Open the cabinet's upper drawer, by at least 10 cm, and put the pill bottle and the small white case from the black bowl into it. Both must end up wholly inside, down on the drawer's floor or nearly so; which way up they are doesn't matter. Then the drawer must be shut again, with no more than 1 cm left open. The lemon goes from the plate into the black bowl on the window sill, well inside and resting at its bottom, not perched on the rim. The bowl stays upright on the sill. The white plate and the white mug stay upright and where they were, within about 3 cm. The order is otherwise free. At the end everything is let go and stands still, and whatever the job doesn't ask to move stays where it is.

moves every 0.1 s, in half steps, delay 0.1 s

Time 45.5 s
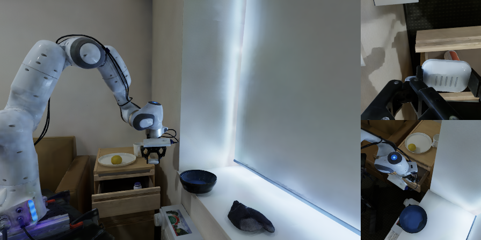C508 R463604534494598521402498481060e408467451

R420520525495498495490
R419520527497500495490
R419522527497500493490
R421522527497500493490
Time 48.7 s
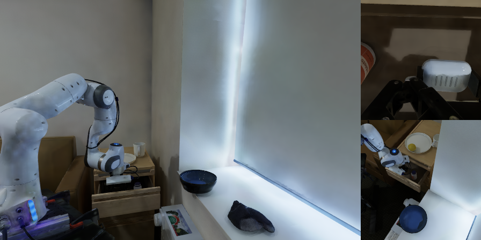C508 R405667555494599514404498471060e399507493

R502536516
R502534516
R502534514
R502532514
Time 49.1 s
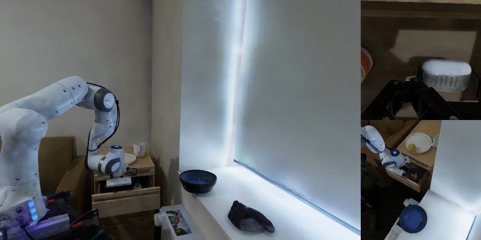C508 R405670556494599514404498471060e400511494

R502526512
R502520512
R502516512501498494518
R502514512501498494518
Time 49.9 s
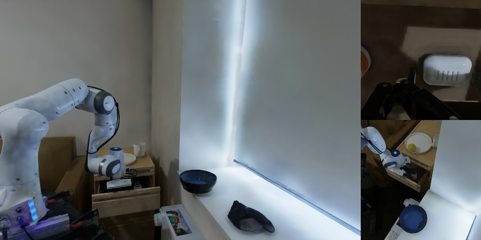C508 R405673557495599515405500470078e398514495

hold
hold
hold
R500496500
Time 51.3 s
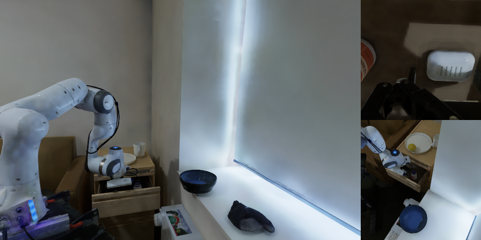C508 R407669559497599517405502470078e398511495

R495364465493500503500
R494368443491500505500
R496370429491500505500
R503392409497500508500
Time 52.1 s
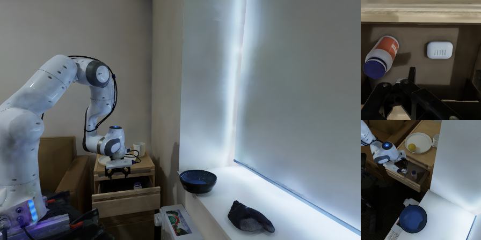C508 R411638546495598520404501473078e401482477

R518484393515492506500
R517494397516494504500
R518498402516494504500
R517504408516494504500
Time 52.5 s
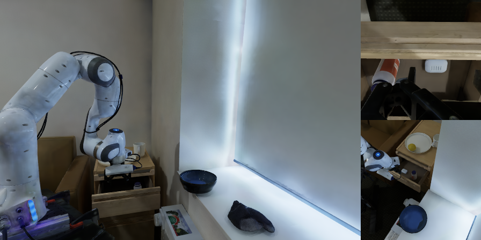C508 R415637531493596527404500473078e412480466

R510532433514492504500
R505560454510494501500
R500578474508494501500
R488584512504494501500
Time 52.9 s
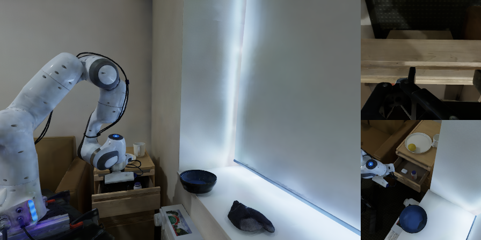C508 R418640519491595531404500473078e420484459

R485582546504494499500
R489570563502494498500
R490550571501494496500
R494534570
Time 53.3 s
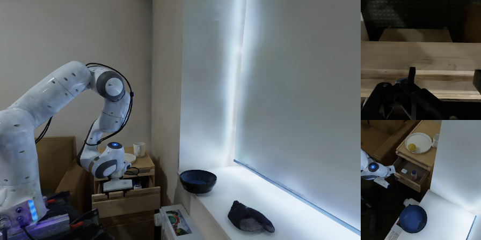C508 R414650523489594533404498472078e424493464

R493520578
R490514583
R500500500500500500500
R500500500
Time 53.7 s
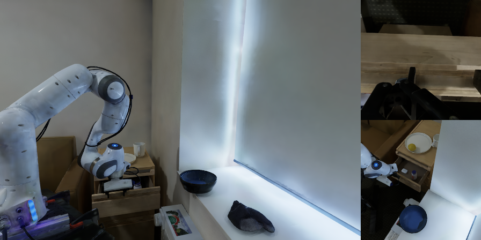C508 R413652529489594533405499470079e422496468

R501500490
R503500490
R501498494
R501498496
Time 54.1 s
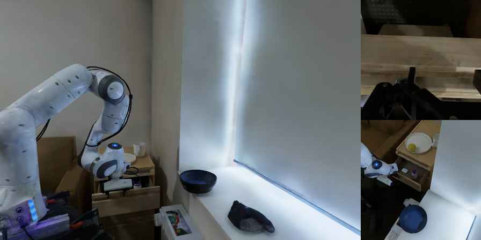C508 R413652529489594532404499470079e422496469

hold
hold
hold
hold
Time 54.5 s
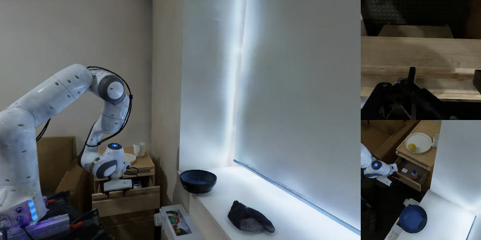C508 R413652528489594533404499471079e422496468

hold
hold
hold
hold
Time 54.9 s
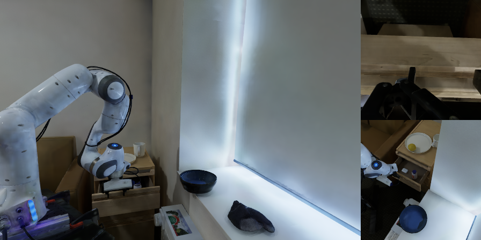C508 R413651528489594533404499470079e422496468

hold
R499504506
R496504512498500498500
R495506518
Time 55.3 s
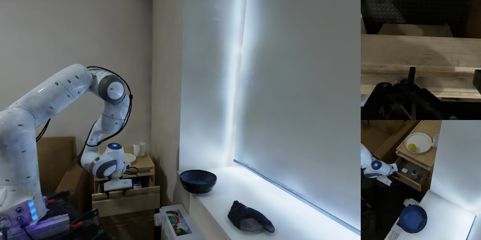C508 R413651528489594533405499470079e422496468

R495508523
R493508531
R495510536
R493508548
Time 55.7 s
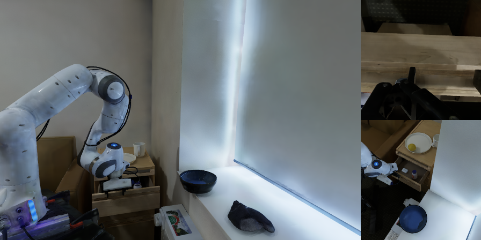C508 R411651530489594533405499470079e421496470

R489508561
R483508576
R479508592
R474508609
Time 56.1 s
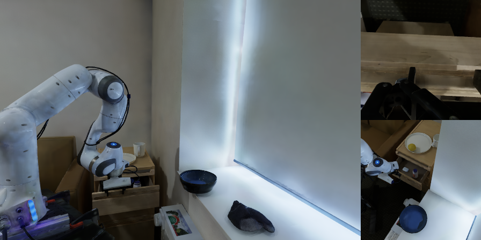C508 R410651534490594532405500469079e419496473

R470508621
R467510629
R467510633
R469510627
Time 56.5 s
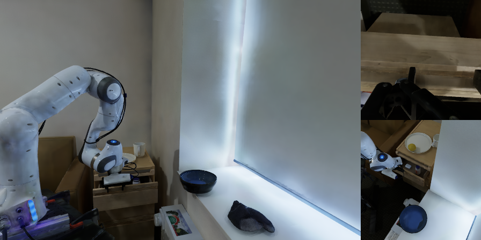C508 R406651546490594532405501468079e413497479

R473510615
R477510600
R485512573
R489512561
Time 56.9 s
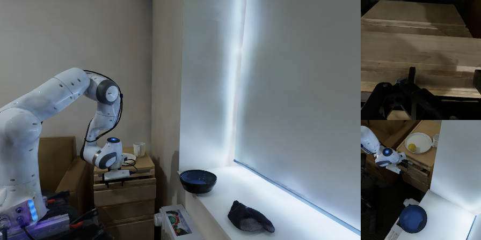C508 R402651559489594533405501468079e408499484

R492512553498506502500
R493512549498506502500
R493510548498506500500
R491510547
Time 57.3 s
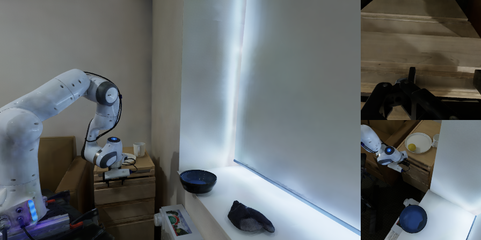C508 R401652563489594533405500468079e406501486

R491508547
R491508547
R491508547
R494508542
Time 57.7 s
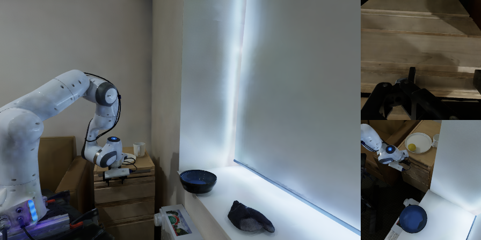C508 R400652566489594533405500469079e405501487

R495508536
R498508530
R498508526
R499508524
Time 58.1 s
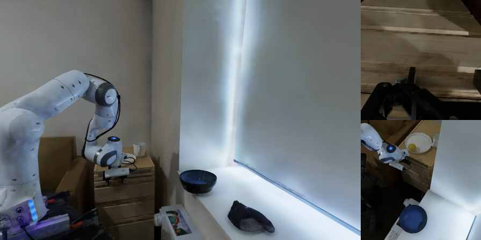C508 R400652568489594533405500468079e404502488

R499508524
R497506522
R497504518
R498504512
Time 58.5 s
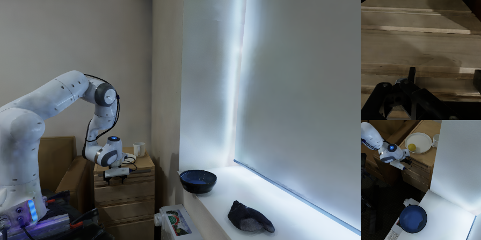C508 R400653570490594533405500470079e403503489

R499504504
hold
hold
hold
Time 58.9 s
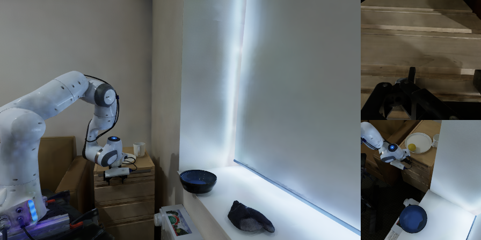C508 R400653571490594532405500470079e402503490

hold
R499498504
R499498504
R499498504
R499498504
R499498504
R508492475
R516486448
R523480425
R521448422496512501511
R515412427492524503511
R501380452489534504508
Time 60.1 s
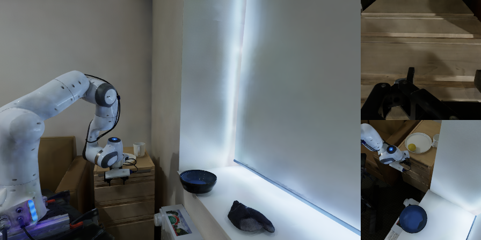C508 R403653567492594533403500475085e403501488

R491360466485542504500
R484356469481546503500
R486360470479548503500
R490364468480548501500
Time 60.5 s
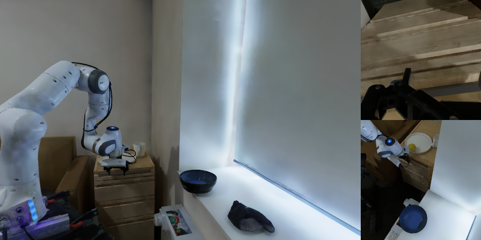C508 R402636570496595531400497497089e394488486

R495370465480550501500
R498380471481552503500
R497388481481552503500
R494406501481552505500
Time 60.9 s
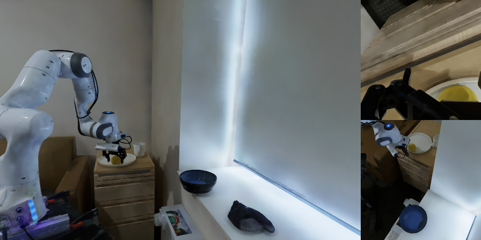C508 R399617574502597525403496522089e376475482

R491422523481552505500
R493452537481550503500
R500478540482544501500
R509500536482536499500
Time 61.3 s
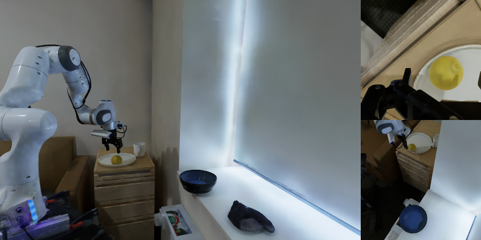C508 R394603582503598518412494547089e366471480

R522516515486524498500
R529524510486520496500
R532526505486518496500
R530522504486516496500
